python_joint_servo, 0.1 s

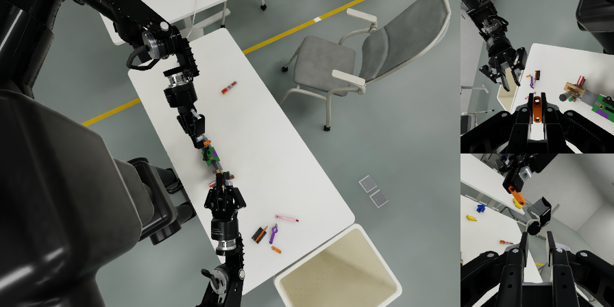R joints 15 -47 25 92 -4 43 17, 287 -81 320, 41 91 3, 71 -34 62, 24. L joints -86 44 6 -102 -6 -32 24, 268 33 343, -13 -79 -60, -34 61 -72, 13. Camera 280 -142 846, 11 21 -97, 89 -46 0
right.servo_j([0.265, -0.812, 0.436, 1.598, -0.065, 0.753, 0.297])
right.gripper.move(0.024)
left.servo_j([-1.503, 0.763, 0.111, -1.776, -0.100, -0.561, 0.414])
left.gripper.move(0.013)

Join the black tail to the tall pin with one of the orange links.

right.servo_j([0.266, -0.899, 0.406, 1.597, 0.049, 0.768, 0.234])
left.servo_j([-1.508, 0.735, 0.126, -1.794, -0.018, -0.512, 0.433])
left.gripper.move(0.000)
